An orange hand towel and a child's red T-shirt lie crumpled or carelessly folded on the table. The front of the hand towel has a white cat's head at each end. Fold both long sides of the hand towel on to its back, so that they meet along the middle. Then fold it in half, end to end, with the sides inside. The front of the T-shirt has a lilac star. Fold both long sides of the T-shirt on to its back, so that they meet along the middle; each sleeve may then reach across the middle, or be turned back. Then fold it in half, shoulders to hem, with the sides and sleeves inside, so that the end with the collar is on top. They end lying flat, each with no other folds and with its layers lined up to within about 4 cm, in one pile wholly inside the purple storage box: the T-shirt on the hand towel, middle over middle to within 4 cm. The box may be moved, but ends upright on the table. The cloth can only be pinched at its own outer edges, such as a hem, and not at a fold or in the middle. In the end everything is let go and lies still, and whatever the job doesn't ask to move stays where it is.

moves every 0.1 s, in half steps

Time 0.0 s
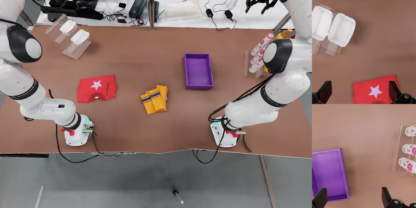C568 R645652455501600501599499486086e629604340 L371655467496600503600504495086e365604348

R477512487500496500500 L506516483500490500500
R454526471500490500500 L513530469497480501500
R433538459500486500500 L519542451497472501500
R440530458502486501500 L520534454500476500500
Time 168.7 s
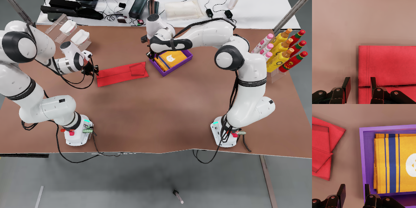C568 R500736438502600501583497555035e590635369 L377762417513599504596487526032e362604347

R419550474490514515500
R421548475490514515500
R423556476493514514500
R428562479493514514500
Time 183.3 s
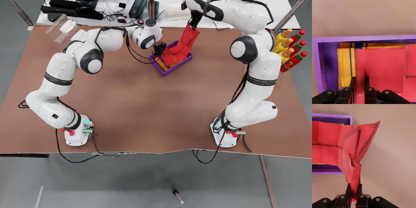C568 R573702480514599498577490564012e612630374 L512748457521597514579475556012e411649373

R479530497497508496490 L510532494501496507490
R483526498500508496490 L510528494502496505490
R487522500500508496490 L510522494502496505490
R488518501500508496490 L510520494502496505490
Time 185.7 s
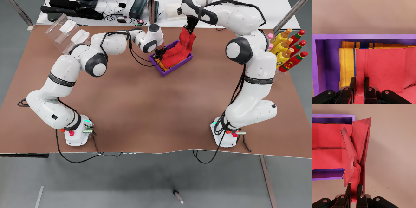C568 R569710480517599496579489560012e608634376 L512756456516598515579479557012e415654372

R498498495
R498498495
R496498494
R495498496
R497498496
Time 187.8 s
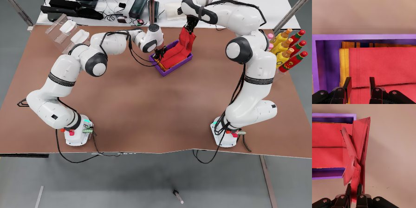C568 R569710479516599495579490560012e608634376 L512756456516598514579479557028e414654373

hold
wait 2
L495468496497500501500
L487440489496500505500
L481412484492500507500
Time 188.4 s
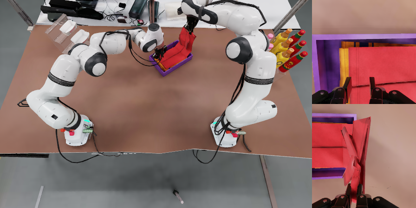C568 R569710479516599495579490560012e609634376 L512755456516598515579478557028e414654372

L479420483491500509500
L455434478492498507500
L434456475491498505500
L412472466491498505500
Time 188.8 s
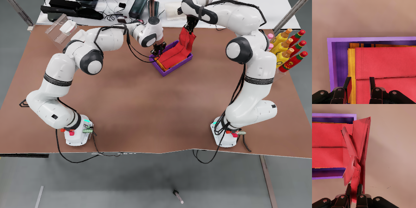C568 R569710479516599495579490560012e608634376 L507744455512598513580483557028e412645371

L423480467490498502500
R481500484500502496490 L420474463490498502500
R461500470500504491490 L417470460491498500500
R443502457500506487490 L410466456491498500500
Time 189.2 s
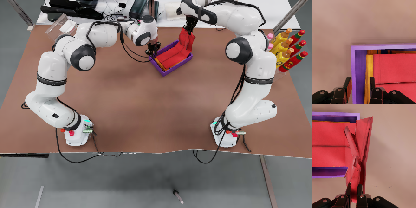C568 R566710477517598494579491561012e608634376 L496741452509599511581486557028e406636369

R452502466503506486490 L430472462494498499500
R450504465505508485490 L423470461494498499500
R456504467507510481490 L420468459493498501500
R457506466508510479490 L412468457491498500500
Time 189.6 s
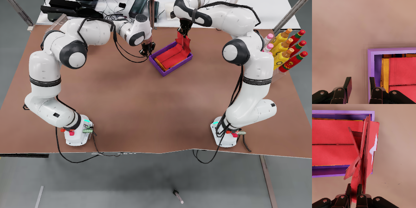C568 R557710470520598492580489560012e603634375 L485738448507599510581489557028e400627366

R471506477508508479490 L430472466492498498500
R471514477510508478490 L427468467492496498500
R468520478513510477490 L424468465494496499500
R462528473514510476490 L414466463494496499500
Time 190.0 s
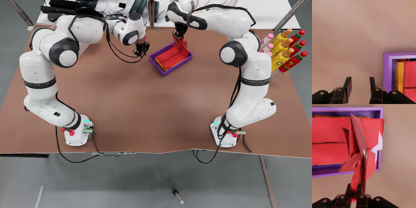C568 R551711465524597492580485558012e599634373 L476735446505600508582492557028e395621362

R473526482512508479490 L433470468495496497500
R471534482515508478490 L429468468495496497500
R470540483518508477490 L425466466495496497500
R465546481520508476490 L417464464495496497500
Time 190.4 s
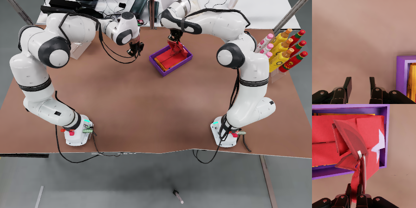C568 R544713459530595494580478555012e595634371 L465732442503600506582494557028e389615358

R474540490518506482490 L434468470495496497500
R469544490519506483490 L431466469495496497500
R469548491522506482490 L427464467495496497500
R465556490525506481490 L417464464494496499500
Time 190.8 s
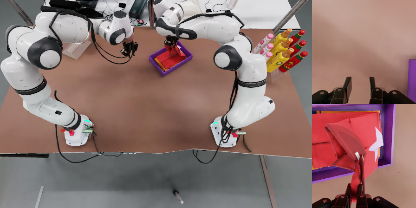C568 R538719453537593498580469552012e591635370 L453729439502600505582496557028e384609352

R471548495521504484490 L434468470495496497500
R470554497521504484490 L429466468495496497500
R471558499524504483490 L425464466494496499500
R470566499526506484490 L414460463494496499500
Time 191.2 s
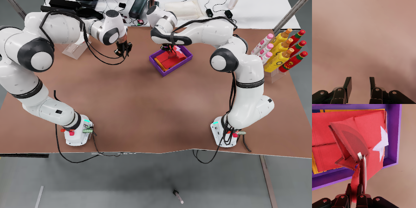C568 R533725449543590502579462548012e586637368 L442726435500600504582498557028e380605346

R475556501522504486490 L433464470494494499500
R475560501523504485490 L428462470494494499500
R476564504525502485490 L424462468494494499500
R474572503528502484490 L415460465494496499500
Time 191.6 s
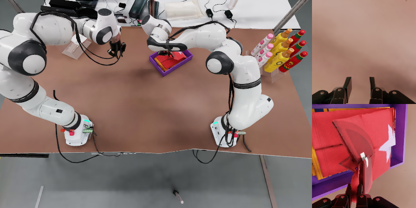C568 R529733445548588506577455545012e582640368 L432723432498600502582501557028e376602340

R479560507524502487490 L433466472495496497500
R478570505525502485490 L459470478495496496500
R478578505528502484490 L484478483496496494500
R477576507528502484490 L497484488496496494500
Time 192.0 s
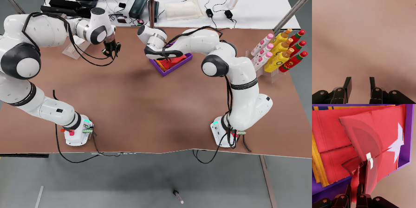C568 R526742442553584511575448540012e578644367 L425721430497600501582502557028e374600335

R481558511524500487523 L502486492496494494500
R487536518520500492523 L503486495496494494500
R490516526517500497523 L499486497497496496500
R491506531514500498512 L498488499
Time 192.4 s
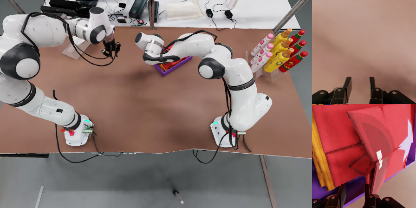C568 R525747441556582513573444538034e575647366 L425720429499600500581501559028e373600334

R491504531514498498500 L500490500
R493506528514498498500 L502496501
R492510521512498499500
R492510512508500497500
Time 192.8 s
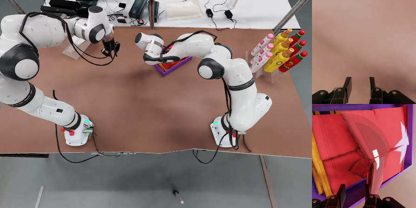C568 R525747444556581517573442536035e574648366 L425719429499600500581501559028e373600333

R495508506 L504502502
R496504503 L504502502
L504502502
R503496499 L504502502
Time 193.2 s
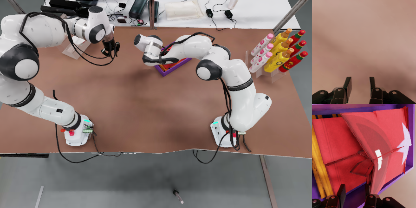C568 R523749445556580519573441535035e573650366 L425719429499600500581501559028e373600333

R505494498
R491470487
R476448475
R465430467
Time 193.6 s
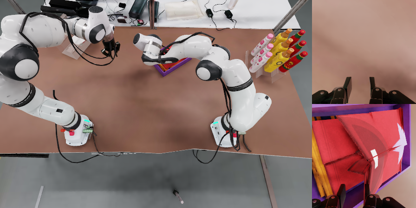C568 R522745444557580519572440534035e573649365 L425719429499600500581501559028e373600333

R473424474487494509500
R488426483475490519500
R507430495465486525500
R520432501458486531500
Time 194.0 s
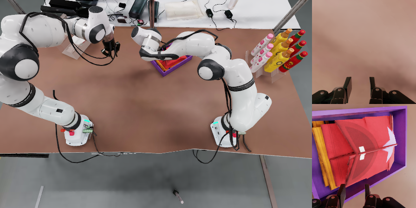C568 R519735444552584516574446540035e574646365 L425719429499600500581501559028e373600333

R518452495465488525500
R512458490468488525500
R504466482471486524500
R497470479472486522500
